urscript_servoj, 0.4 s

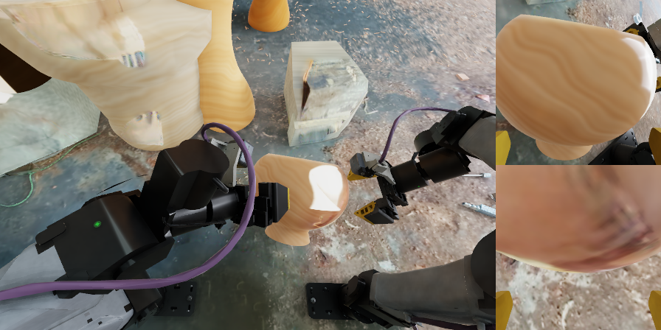R joints -27 97 67 -83 -31 -111, 224 -248 112, -8 61 -79, 97 -15 -21, 93. L joints -47 56 46 -29 10 -42, 191 -13 207, 40 -67 -62, -30 -74 60, 93. Camera 58 4 571, 47 1 -88, 2 -100 -1
servoj([-0.4657, 1.6940, 1.1675, -1.4562, -0.5426, -1.9380]) # right
rq_move(0) # right
servoj([-0.8117, 0.9814, 0.8090, -0.5109, 0.1660, -0.7394]) # left
rq_move(0) # left

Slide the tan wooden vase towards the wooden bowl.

servoj([-0.3758, 1.6580, 1.1103, -1.3969, -0.6029, -1.8423]) # right
servoj([-0.8438, 1.0707, 0.7837, -0.3864, 0.1801, -0.7534]) # left
